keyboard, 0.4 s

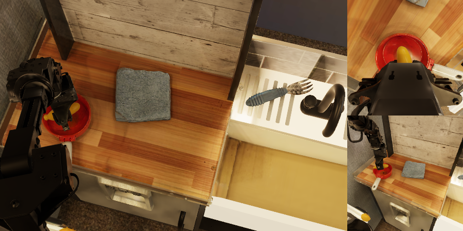R -197 809 317, 0 100 -2, 36 -2 -93, 22. Camera 999, 0 93 36, 100 0 0

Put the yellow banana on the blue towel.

> r1 s1 x22
